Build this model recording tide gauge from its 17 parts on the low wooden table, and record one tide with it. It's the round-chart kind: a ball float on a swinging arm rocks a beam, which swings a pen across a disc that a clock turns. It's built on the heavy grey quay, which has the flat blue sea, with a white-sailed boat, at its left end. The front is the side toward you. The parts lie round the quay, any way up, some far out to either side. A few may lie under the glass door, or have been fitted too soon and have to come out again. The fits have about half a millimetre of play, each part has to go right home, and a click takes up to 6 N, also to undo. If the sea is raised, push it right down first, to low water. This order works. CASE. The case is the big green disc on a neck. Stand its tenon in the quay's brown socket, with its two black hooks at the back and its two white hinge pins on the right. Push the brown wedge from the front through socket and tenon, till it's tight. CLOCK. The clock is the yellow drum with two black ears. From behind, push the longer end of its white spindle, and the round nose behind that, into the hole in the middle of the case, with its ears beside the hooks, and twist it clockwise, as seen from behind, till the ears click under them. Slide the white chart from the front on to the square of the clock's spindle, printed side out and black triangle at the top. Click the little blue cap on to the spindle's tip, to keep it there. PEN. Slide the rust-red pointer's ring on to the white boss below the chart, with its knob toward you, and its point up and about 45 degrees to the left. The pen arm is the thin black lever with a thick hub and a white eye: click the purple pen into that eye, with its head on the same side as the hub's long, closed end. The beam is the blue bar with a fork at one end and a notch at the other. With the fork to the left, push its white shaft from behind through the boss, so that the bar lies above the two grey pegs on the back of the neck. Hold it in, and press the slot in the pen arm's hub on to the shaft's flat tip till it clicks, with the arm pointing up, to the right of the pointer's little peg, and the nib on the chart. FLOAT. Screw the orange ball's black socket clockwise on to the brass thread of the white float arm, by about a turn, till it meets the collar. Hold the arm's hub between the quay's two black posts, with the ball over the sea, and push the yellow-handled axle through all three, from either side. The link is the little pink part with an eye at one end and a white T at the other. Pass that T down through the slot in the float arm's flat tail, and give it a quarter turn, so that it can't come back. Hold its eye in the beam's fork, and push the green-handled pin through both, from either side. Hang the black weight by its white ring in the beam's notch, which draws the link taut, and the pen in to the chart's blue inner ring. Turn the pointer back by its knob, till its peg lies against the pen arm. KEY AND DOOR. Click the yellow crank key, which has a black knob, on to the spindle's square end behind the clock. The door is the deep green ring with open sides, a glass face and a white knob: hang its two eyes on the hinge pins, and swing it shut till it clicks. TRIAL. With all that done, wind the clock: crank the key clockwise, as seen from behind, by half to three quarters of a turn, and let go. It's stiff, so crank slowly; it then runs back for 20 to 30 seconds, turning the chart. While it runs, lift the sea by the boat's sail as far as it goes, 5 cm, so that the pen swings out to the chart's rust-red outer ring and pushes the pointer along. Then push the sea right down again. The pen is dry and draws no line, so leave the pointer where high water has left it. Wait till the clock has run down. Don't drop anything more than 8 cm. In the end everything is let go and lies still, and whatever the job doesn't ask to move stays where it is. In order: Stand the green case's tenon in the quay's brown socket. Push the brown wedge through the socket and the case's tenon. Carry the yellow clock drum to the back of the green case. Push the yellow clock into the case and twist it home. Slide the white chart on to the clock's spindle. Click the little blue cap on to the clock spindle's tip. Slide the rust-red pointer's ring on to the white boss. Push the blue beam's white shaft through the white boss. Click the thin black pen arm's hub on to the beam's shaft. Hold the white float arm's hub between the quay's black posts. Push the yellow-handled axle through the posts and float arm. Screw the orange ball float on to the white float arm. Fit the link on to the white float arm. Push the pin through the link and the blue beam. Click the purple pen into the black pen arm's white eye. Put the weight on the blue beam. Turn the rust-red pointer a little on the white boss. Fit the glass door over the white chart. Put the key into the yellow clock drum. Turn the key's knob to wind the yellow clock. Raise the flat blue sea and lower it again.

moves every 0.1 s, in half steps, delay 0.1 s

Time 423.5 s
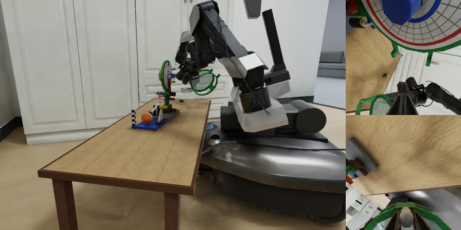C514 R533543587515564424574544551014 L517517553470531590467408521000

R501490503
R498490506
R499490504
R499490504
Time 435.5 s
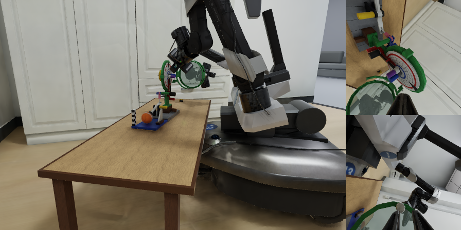C514 R548518563500498400529404502017 L502507514470531590427432499000

R506494507502484538500
R507496505503482536495
R507496505503482536495
R505496504502482538495
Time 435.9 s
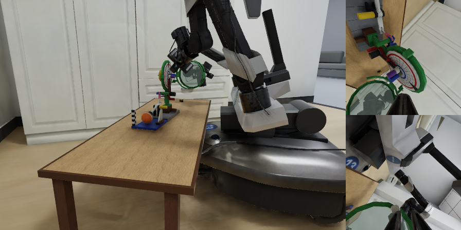C514 R549517565511500401552415506013 L502507514470531590427432499000

R504496506502484538500
R505496504503484536500
R505496504503482536500
R503498503502482538500
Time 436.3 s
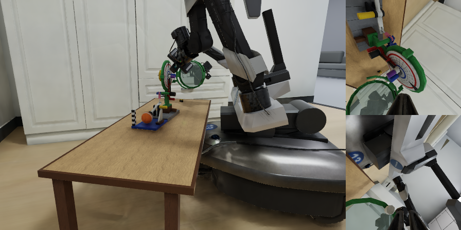C514 R550517566522505403570430512009 L502507514470531590427432499000

R501500503502482538500
R502500501502482538500
R502500501504482538500
R502502501503482540500
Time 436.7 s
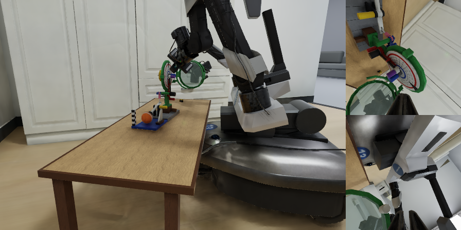C514 R551517567531512406584449521009 L502507514470531590427432499000

R500502500503482540500
R498502499504482538491
R498502499504482538491
R496502499502482539500
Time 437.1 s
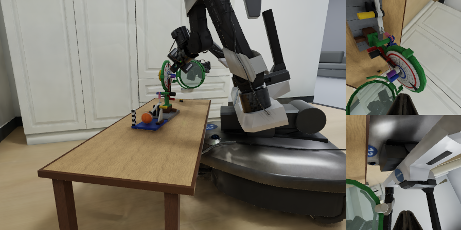C514 R551517567537523410591471530001 L502507514470531590427432499000

R496504499502482539500
R495504496504482538500
R495504496504484538500
R495504496502482539500
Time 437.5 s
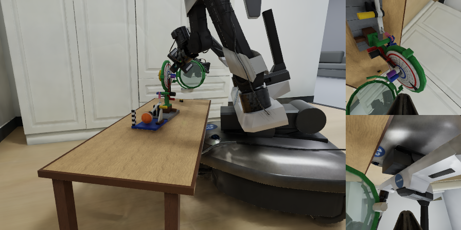C514 R551518567540533415591494540000 L502507514470531590427432499000

R495504496502482539500
R494504493502482538500
R494504493504482538500
R494504493503482540500
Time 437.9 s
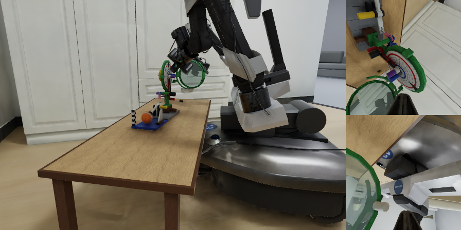C514 R549519566540544420585516551000 L502507514470531590427432499000

R496502494502482539500
R495502491501482535500
R493504491502484533500
R494502487501490524500
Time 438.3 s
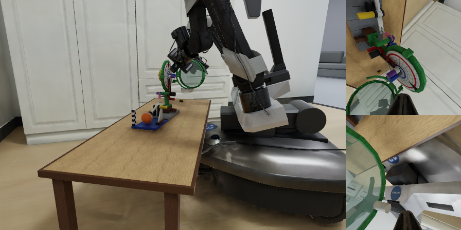C514 R548520565536555425572535560000 L502507514470531590427432499000

R495500485501494513500
R493500484501496509500
R493500484500496506500
R497500490
